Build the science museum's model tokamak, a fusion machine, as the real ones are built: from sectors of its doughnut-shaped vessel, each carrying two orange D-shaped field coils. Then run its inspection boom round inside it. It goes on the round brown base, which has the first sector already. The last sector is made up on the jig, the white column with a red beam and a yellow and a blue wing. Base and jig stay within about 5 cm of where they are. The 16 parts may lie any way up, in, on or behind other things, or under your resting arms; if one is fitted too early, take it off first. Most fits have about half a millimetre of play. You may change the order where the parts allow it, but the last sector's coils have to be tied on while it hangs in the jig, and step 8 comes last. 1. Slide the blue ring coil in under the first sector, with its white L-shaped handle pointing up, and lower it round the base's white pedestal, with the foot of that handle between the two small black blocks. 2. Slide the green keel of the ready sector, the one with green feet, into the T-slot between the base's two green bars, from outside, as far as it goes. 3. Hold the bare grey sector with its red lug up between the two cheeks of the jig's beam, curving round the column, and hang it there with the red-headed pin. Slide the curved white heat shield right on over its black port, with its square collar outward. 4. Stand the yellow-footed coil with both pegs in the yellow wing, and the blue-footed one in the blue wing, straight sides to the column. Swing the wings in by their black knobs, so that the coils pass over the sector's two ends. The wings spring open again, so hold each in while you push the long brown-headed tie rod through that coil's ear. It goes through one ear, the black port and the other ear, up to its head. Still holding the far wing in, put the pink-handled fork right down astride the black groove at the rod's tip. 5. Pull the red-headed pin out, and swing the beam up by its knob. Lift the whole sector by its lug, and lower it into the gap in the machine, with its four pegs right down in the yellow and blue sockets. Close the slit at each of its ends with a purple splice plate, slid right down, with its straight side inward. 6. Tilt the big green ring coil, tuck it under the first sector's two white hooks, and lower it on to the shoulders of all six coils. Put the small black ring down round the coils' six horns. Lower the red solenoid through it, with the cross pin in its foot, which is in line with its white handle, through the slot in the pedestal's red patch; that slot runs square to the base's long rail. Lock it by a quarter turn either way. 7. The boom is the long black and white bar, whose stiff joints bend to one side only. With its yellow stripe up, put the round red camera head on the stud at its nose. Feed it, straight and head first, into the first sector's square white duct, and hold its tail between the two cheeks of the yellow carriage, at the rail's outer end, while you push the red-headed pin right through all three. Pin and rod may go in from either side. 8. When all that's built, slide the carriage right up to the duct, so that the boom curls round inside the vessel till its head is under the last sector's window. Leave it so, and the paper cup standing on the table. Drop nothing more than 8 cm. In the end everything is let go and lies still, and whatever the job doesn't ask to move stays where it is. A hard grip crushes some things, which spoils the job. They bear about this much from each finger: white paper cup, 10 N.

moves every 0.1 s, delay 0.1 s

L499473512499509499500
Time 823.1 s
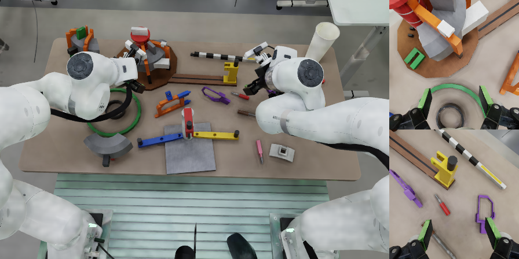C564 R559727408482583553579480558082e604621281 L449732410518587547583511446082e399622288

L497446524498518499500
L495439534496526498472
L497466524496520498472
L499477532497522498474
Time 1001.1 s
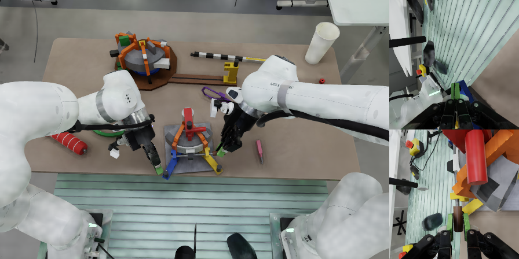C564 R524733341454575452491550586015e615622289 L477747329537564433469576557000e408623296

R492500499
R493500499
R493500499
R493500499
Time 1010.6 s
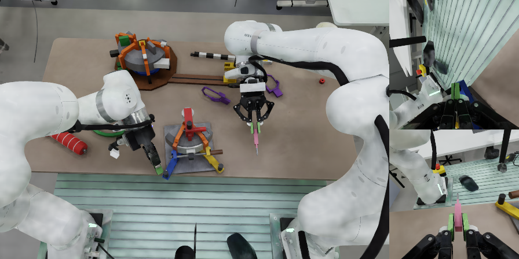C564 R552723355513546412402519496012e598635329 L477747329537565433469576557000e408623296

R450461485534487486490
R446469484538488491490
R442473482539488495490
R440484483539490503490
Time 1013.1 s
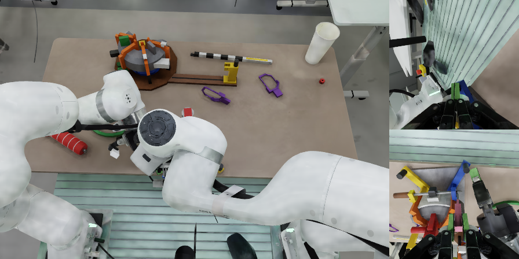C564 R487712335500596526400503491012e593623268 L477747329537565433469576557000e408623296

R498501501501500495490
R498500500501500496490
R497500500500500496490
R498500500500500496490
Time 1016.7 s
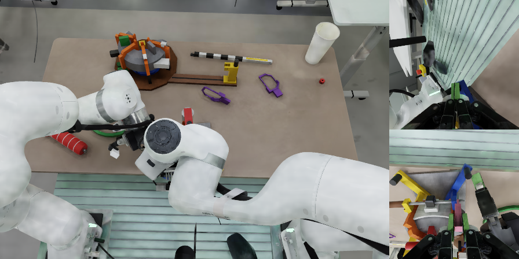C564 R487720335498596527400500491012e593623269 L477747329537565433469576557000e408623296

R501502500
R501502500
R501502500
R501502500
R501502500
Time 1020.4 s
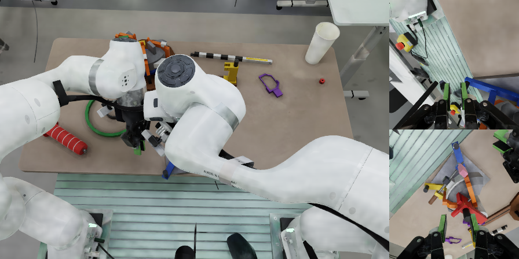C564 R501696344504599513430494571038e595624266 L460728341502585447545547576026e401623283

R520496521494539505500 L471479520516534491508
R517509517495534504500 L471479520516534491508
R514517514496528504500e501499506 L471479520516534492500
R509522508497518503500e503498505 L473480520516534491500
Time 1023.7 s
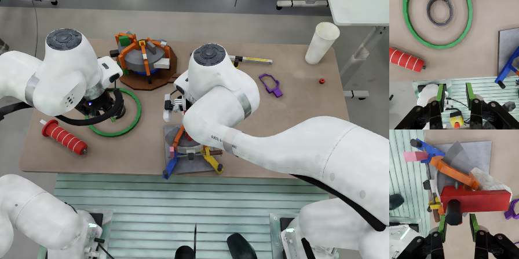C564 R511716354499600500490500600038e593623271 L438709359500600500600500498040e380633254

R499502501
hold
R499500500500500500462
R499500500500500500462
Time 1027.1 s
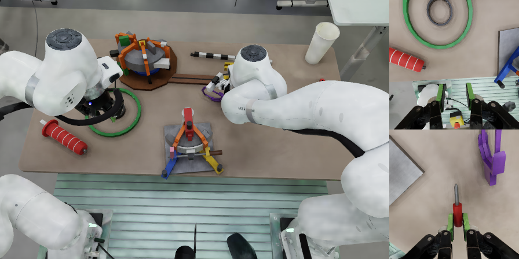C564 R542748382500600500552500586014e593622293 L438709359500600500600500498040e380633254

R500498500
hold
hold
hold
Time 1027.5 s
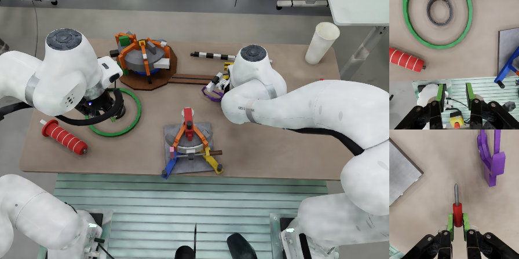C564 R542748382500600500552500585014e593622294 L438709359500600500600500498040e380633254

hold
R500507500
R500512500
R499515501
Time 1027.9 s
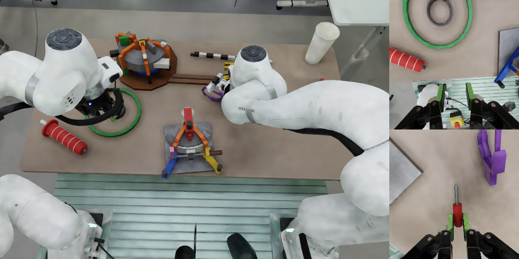C564 R543749382500600500552500585014e593622294 L438709359500600500600500498040e380633254

R499512502
R500508501
R500508501
R500508501
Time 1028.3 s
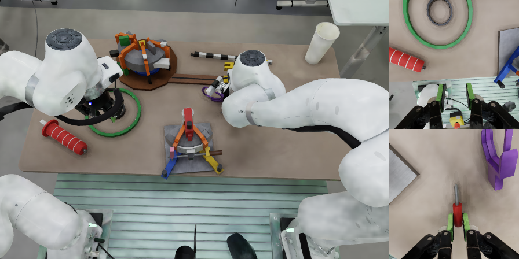C564 R543754382500600500552500585014e593623297 L438709359500600500600500498040e380633254

R499508501
R499508501
R499505501
R500503501
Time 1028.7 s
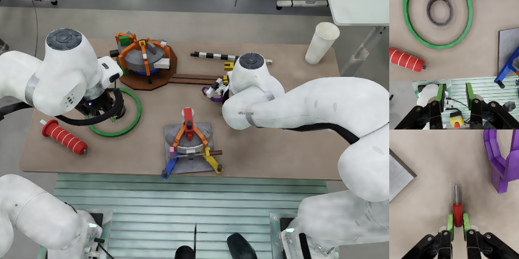C564 R542756382500600500552500585014e593623299 L438709359500600500600500498040e380633254

hold
hold
R500500500501500500526
R500500500500500500526
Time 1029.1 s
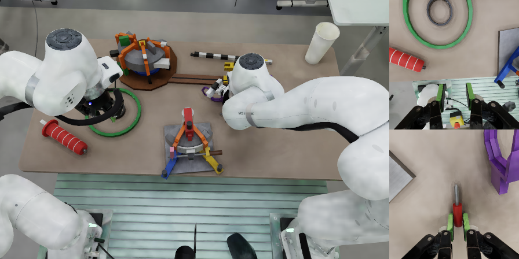C564 R543757382500600500552500585014e593623300 L438709359500600500600500498040e380633254

R500500500500500500526
R500500500500500500519
R500500500500500500511
hold
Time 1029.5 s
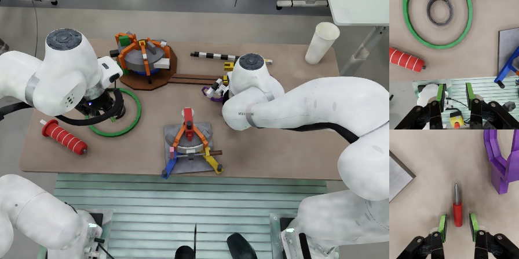C564 R543757382500600500552500585039e593623300 L438709359500600500600500498040e380633254

hold
hold
R500491500 L512497497500517507500
R500481500 L524495494500533513500
R501466500 L533493493500537517500
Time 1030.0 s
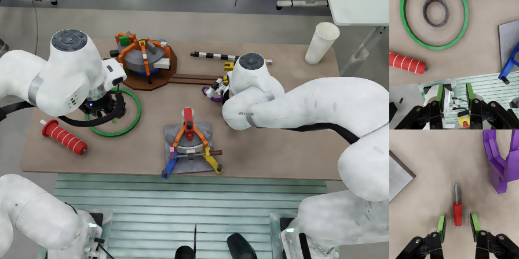C564 R543755382500600500552500585040e593623298 L441709358494600500598506481040e380632256

R503459499499501500500 L530493494499537516500
R519456499499509500500 L527492494500537516500
R534457499500515500500 L529491493500537516500
R545456500500517500500 L530492494500537517500
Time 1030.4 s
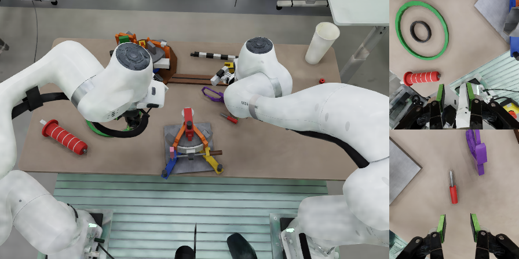C564 R548739383500600500560500580040e593622286 L454706354473596509568526432040e385627266

R543456499500517500500 L529493495500537516500
R541456500499517500500 L530492495501538516500
R540457501500516501500e507503478 L530492494500538516500
R532464500500513501500e507502485 L530492494500537516500
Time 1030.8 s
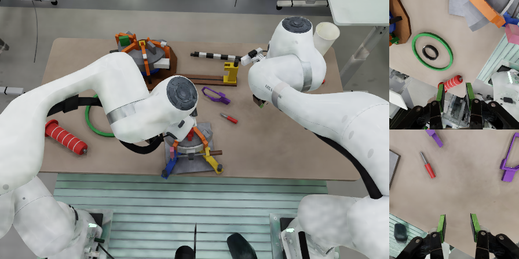C564 R566720383501600500578499563040e594623271 L467703351462588528514535407040e390625273

R527470500500511500500 L531493495500537516500
R516481499499508499500 L531492495501537515500
R512486500499505500500 L532492495501537515500
R506495500 L531493495500538515500
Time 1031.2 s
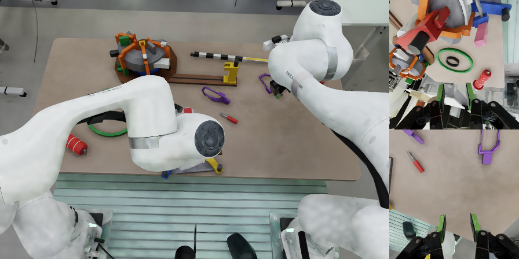C564 R576710384501600500586499551040e595623267 L480700348463579549455531416040e393624276

R502498499 L531493495500538515500
L531493494500538515500
L530493494500537515500
L525494495500532512500
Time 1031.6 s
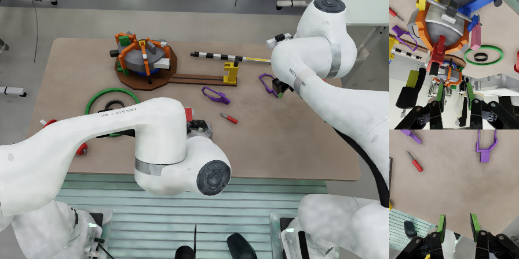C564 R577709384500600500587500549040e595623267 L493697345478573565412514455040e393624277

L520495497500526510500
L513496498501518507500
L509498499501512504500
L504499500500506502500
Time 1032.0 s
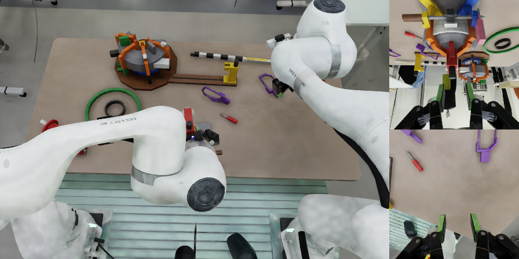C564 R577709383500600500587500550040e595623267 L501696344491571570401501487040e391624277

hold
hold
hold
hold
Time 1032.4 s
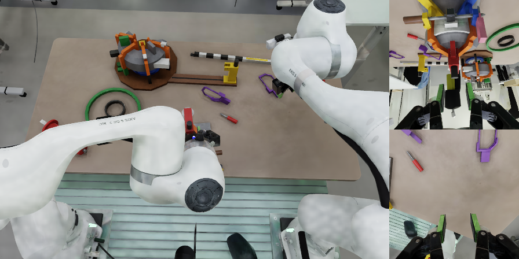C564 R577709383500600500587500550040e595623267 L502696344493571570400499491040e391624277

hold
hold
L499508509
L498515516499500499500
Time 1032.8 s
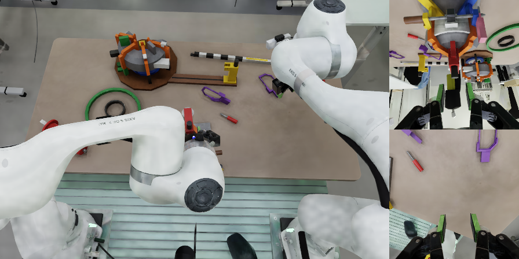C564 R577709383500600500587500550040e595623267 L501696344493571570400499491040e391624277

L499519519
L501511512
L501507508
L501507508
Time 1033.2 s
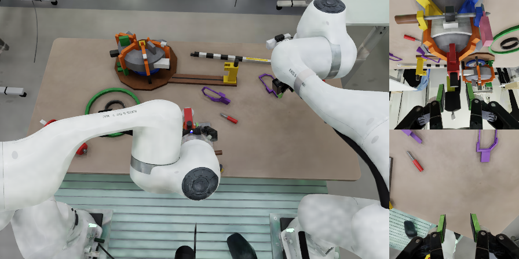C564 R577709383500600500587500550040e595623267 L501701350493572569400500490040e392624278

L500509509
L501507508
L500505506
L501504504
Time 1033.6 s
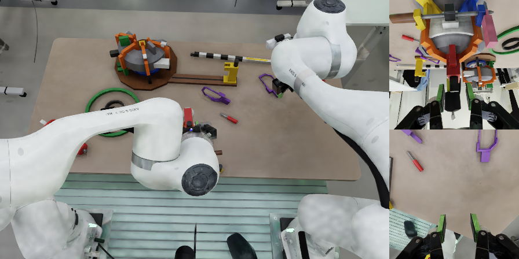C564 R577709383500600500587500550040e595623267 L500704352493572569400500490040e393623279

L501505504
L501505505
L500506507
L501504505
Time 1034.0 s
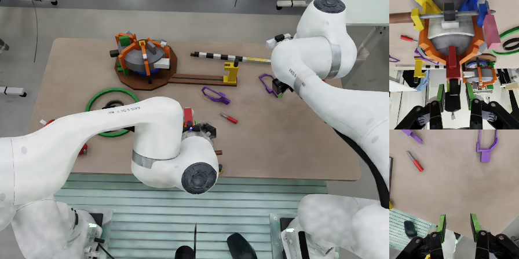C564 R577709383500600500587500550040e595623267 L500706354493572569400500490040e394623279

L501501502
hold
L501500500500500500460
L501500500499500500460
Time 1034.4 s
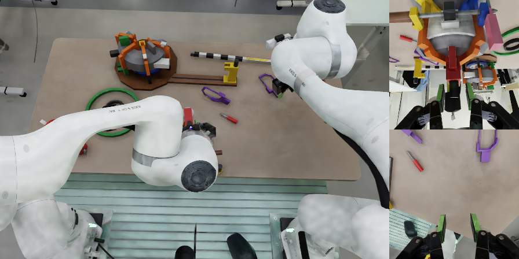C564 R577709383500600500587500550040e595623267 L500706355494572569400500490039e394623279

L501500500500500500462
L501501500500500500472
L499501501500500501482
L499501501500500501482
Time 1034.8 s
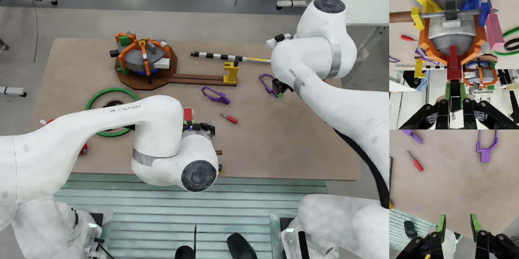C564 R577709383500600500587500550040e595623267 L501706355494572569400500491017e394623279

L499501501500500501482
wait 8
L499498502492500499490
L499495504485500499490
L499492506480500498490
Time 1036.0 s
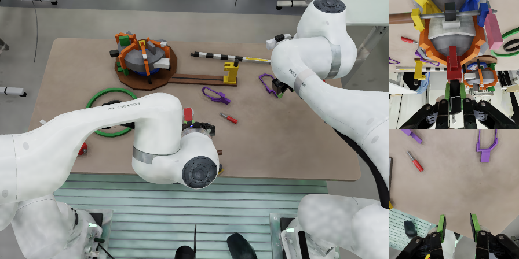C564 R577709383500600500587500550040e595623267 L501706355494576564400500491018e394623280

L499492507481500498490
L499493507482500498490
L499493508482500499490
L499494508482500499490
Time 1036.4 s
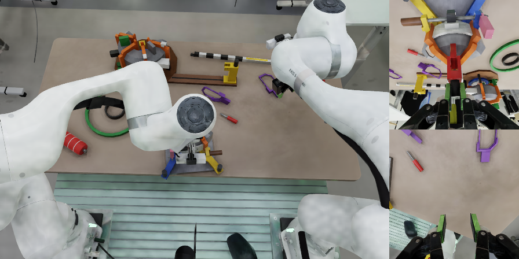C564 R577709383500600500587500550040e595623267 L500703356496591542400500491017e394623284

L499494509481500499490
L499495509481500498490
L499496510482500499490
L499497510482500499490
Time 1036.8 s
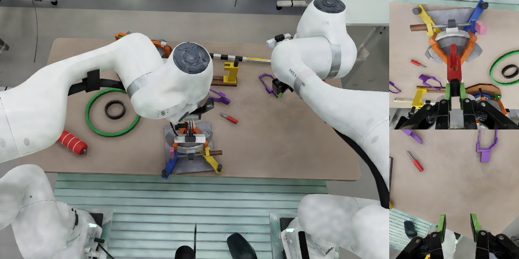C564 R577709383500600500587500550040e595623267 L500700359498599516400500491017e398623289

L499497510482500499490
L499498511482500498490
L499499511482500498490
L499500511482500498490
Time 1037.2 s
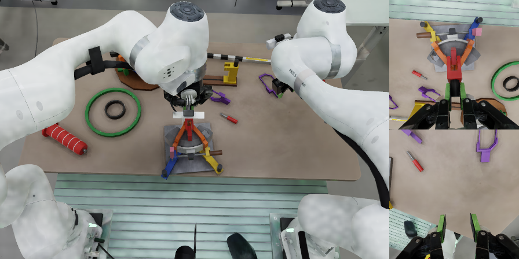C564 R577709383500600500587500550040e595623267 L500698362501600490400500490018e405623296

L499500511482500499490
L499501511482500499490
L499502511482500499490
L499503510483501499490
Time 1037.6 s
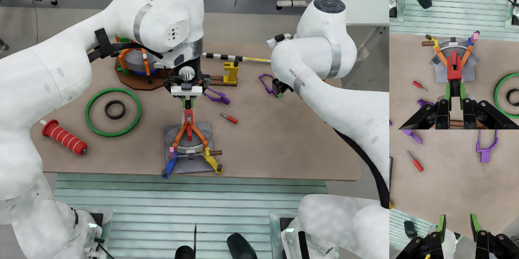C564 R577709383500600500587500550040e595623267 L500697365503593465401500490017e414625304

L499503510484501499490
L499504509487501499490
L499505508488501499490
L499505507489500499490
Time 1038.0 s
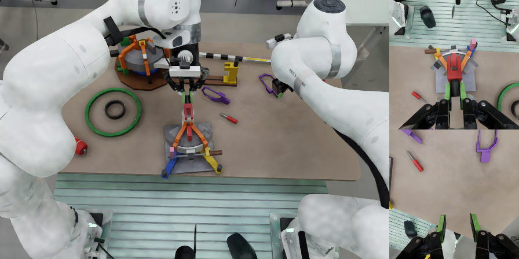C564 R577709383500600500587500550040e595623267 L499697369505583445400500490017e423630314

L499505507489500499490
L499505507489501499490
L499505506489501500490
L499505504494501500490
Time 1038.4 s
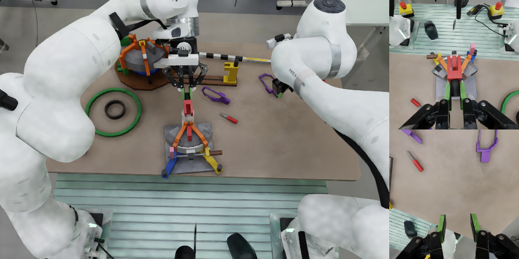C564 R577709383500600500587500550040e595623267 L499698371507573432401500490017e428635321

L500504502
L500504500
L500504500
L500504500
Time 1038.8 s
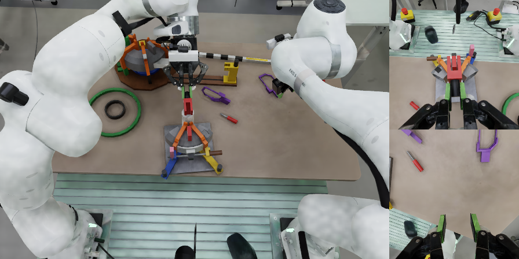C564 R577709383500600500587500550040e595623267 L499698372507570429400499490017e430637325

L500504500
L500504500
L500504500
L500502500500500500524
L500500500500500500524
L500500500500500500524
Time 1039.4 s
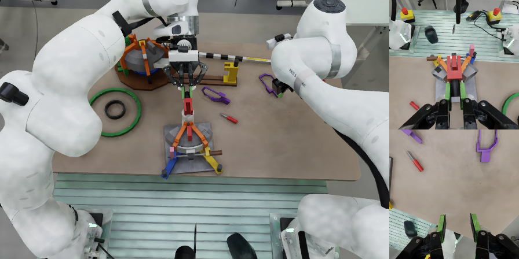C564 R577709383500600500587500550040e595623267 L499698372506570429400499490022e430637325

L501497501501500500515
L501497500501500499507
L501498500
hold
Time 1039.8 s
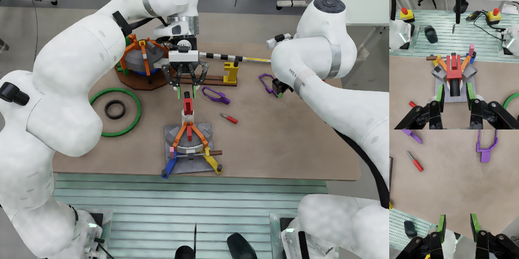C564 R577709383500600500587500550040e595623267 L499698372506570429401499490041e430637325

L501498500
L501498500
hold
hold
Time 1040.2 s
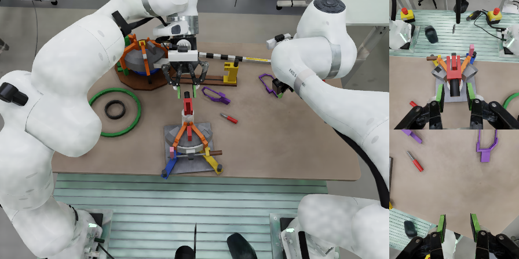C564 R577709383500600500587500550040e595623267 L499698372507570429400500490041e430637325

hold
L499492508
L499484515
L498474514505500501500
L499471506511500502500
L502471475525500503500
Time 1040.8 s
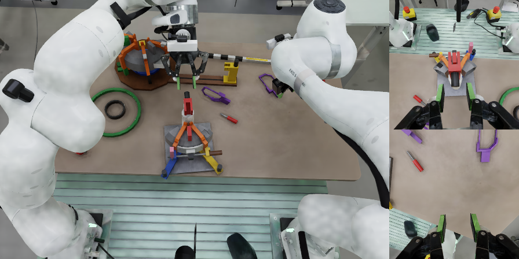C564 R577709383500600500587500550040e595623267 L499691376507574433401500490041e429637325

L501483472520500502500
L501488452527500502500
L501515457529499503500
L505531444537500503500
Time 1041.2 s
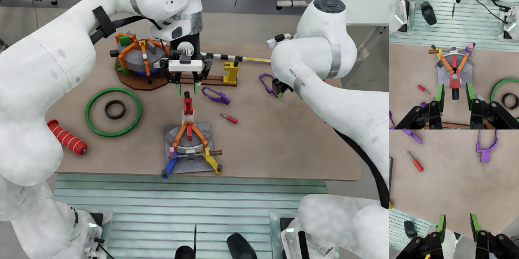C564 R577709383500600500587500550040e595623267 L500683364504592462401500490041e416626307

L500548458524499502500
L498554487513499501500
L500538501505500501500
L501522497504500500500
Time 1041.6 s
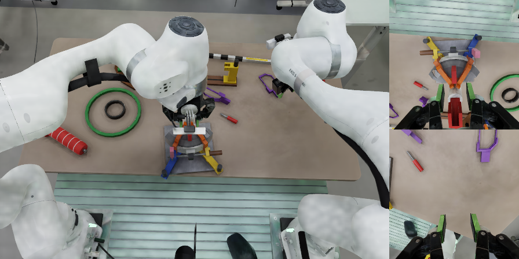C564 R577709383500600500587500550040e595623267 L501701350501600491401500489041e399622291

L499506497
L498502501
L499499501
L500499501
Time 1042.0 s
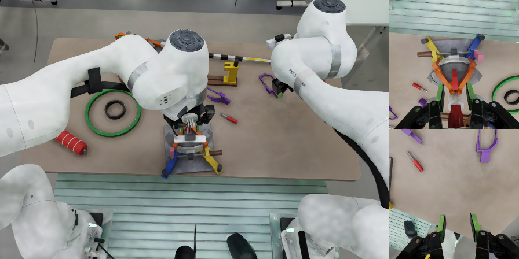C564 R577709383500600500587500550040e595623267 L501704349501600493401501489041e399622290

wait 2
L500511500
L500522500
L501526500
L501514501
L500508500
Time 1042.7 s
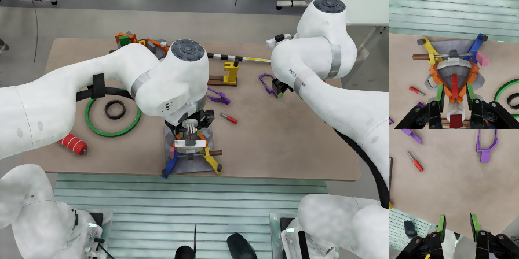C564 R577709383500600500587500550040e595623267 L501712349501600494401500489041e400622291

L500510499
L500513499
L501510500
L501507500
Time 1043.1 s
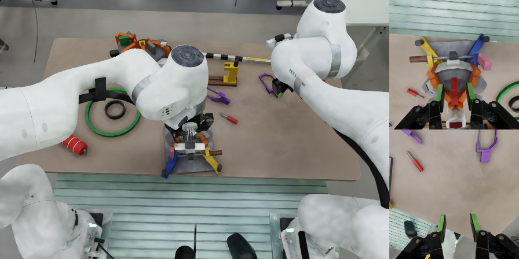C564 R577709383500600500587500550040e595623267 L501716348501600494401500489041e400622291

L501505500
L501506500
L501506499
L501508499
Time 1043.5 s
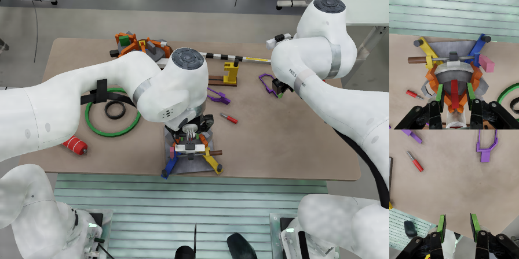C564 R577709383500600500587500550040e595623267 L501718348501600494401500489041e401622291

L501506500
L501502500
hold
L500499500500500500460
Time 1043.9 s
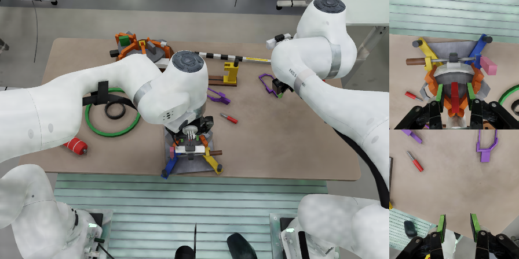C564 R577709383500600500587500550040e595623267 L501720348501600494401500489041e401622292

L500500500500500500460
L500500500500500500461
L500500500500500500471
L500500500500500500481
